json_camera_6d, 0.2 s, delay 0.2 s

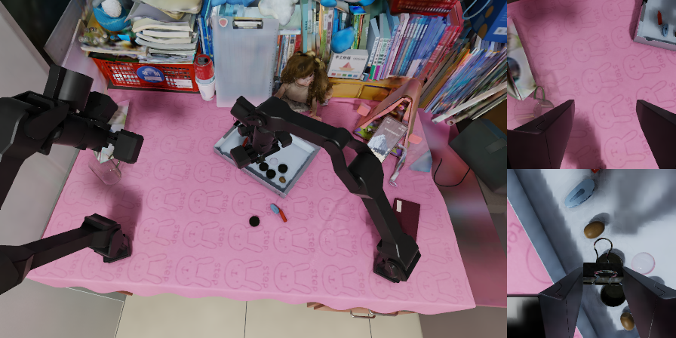R 19 -36 906, -8 40 91, 86 -43 26, 29. L -311 -66 663, 17 3 99, 93 32 -17, 51. Camera 830, 2 -50 -87
{"right": {"position": [0.019, -0.036, 0.906], "rotation": [-0.497, -0.807, 0.317, 0.864, -0.429, 0.263], "gripper": 0.029}, "left": {"position": [-0.311, -0.066, 0.663], "rotation": [0.324, -0.945, -0.032, 0.931, 0.325, -0.168], "gripper": 0.051}}

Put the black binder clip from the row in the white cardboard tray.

{"right": {"position": [0.044, -0.075, 0.929], "rotation": [-0.325, -0.899, 0.294, 0.942, -0.280, 0.184], "gripper": 0.022}, "left": {"position": [-0.311, -0.066, 0.663], "rotation": [0.324, -0.945, -0.032, 0.931, 0.325, -0.168], "gripper": 0.051}}
